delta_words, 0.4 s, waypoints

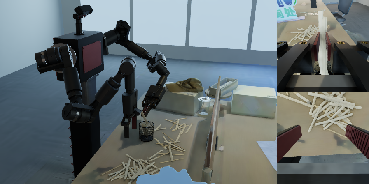R -37 704 1337, 1 100 2, -36 2 -93, 86. L 34 707 1581, -39 40 -83, -90 1 43, 12. Camera 885, 0 34 94, 100 0 0

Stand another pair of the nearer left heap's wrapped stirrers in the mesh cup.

R right 0 L right 4 down 21 away 9 tipnear 1 tipleft 1 close 5
